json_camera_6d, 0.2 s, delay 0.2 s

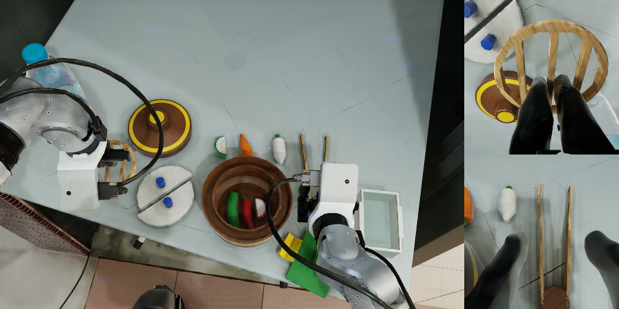R 143 45 668, 4 -54 84, 100 5 -2, 43. L -194 12 637, 0 31 95, -100 1 0, 4. Camera 681, 0 -44 -90
{"right": {"position": [0.143, 0.045, 0.668], "rotation": [0.030, -0.839, -0.543, 0.999, 0.049, -0.021], "gripper": 0.043}, "left": {"position": [-0.194, 0.012, 0.637], "rotation": [0.016, 0.951, -0.308, -1.000, 0.015, -0.005], "gripper": 0.004}}

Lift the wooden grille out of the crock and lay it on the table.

{"right": {"position": [0.143, 0.045, 0.668], "rotation": [0.030, -0.839, -0.543, 0.999, 0.050, -0.022], "gripper": 0.043}, "left": {"position": [-0.225, 0.019, 0.678], "rotation": [0.083, 0.954, -0.288, -0.996, 0.076, -0.036], "gripper": 0.000}}
